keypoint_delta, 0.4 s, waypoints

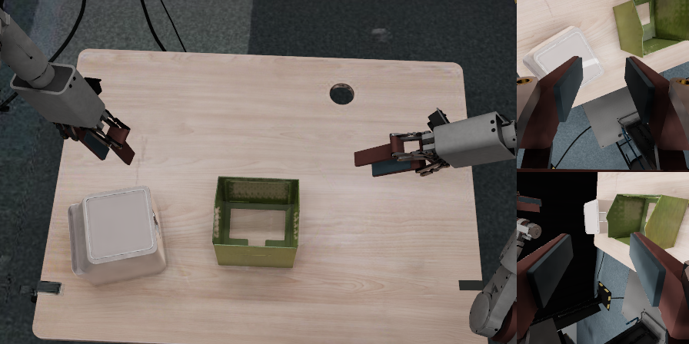R 161 887 394, -83 56 4, 56 82 8, 48. L -210 893 415, 28 95 -9, 91 -30 -30, 37. Camera 1205, 0 92 39, 100 0 0

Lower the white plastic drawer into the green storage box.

R497502500498496500503504500 L441530536564447489573485485
